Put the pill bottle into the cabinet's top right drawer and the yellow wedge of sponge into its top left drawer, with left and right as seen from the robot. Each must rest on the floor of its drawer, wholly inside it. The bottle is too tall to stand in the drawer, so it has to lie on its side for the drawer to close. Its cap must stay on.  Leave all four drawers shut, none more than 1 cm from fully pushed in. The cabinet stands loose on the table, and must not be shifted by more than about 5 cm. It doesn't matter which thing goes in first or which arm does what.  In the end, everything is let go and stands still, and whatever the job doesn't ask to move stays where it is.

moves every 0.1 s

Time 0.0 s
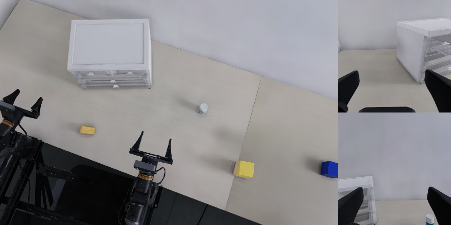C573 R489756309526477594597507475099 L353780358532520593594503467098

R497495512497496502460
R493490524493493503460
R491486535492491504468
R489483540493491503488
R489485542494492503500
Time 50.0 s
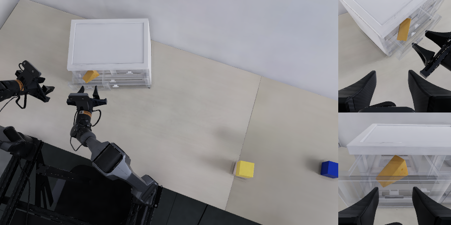C573 R414785369500531595600500501051 L381759361534583544574505433047

R496501538 L490501501501496500500
R497501531 L493500501501497500500
R498501526 L494499502
R497501523 L494499502
R498501522 L495500502
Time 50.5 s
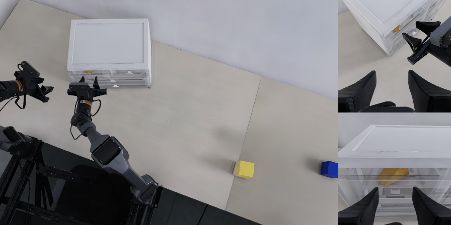C573 R414785381499531595600499501051 L380759361534583545575505434047

R498501520 L495500501
R498501518 L495500501
R498501517 L494500502
R498501512 L495500502
R499501507 L495499502
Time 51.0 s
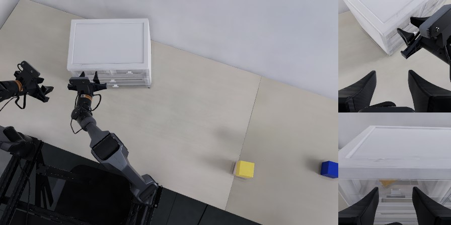C573 R413786386499531595600499501051 L380759361534583545576505435047

R499501505 L495499501
R499501505 L495499501
R499501495 L495499501
R499501487 L495499502
R499501482 L495499502
R498497486 L495499502
R499494488 L495499502
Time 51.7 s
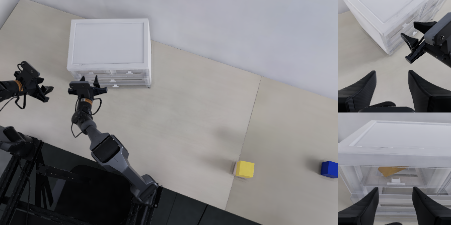C573 R413788382499533594600498502051 L380759361534583545576505435047

R500494489 L495499502
R501494490 L496500501
R500494491 L496500501
R500494491 L496500501
R500495491 L496500501
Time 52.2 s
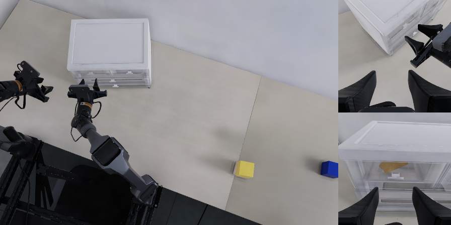C573 R414787378499533594600498502051 L379759361533583545576505435047

R500495491 L496500501
R500495494 L496500501
R500495497 L496500501
R501496499 L497499501
R501496499 L498499500
R501496500
R501496500
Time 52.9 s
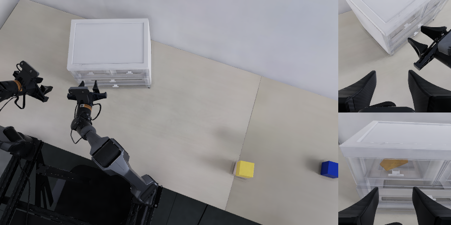C573 R413787376499533594600498502051 L379759361533583546576505436047

R501495500 L498500501
R501496500
R501496499
R501496499
R500495500
R500495500
R500495500
R501495500
R501495500
R500495500
R500495500
R500495500
R501495500
R501495500
R500496500
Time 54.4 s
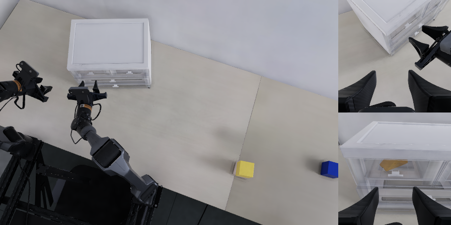C573 R414787376498533594600498502051 L378759361533583546577505436047

R500497500
R500497500
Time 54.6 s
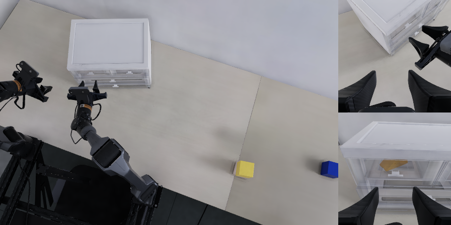C573 R414786376498533595600498502051 L378759361533583546577505436047

done
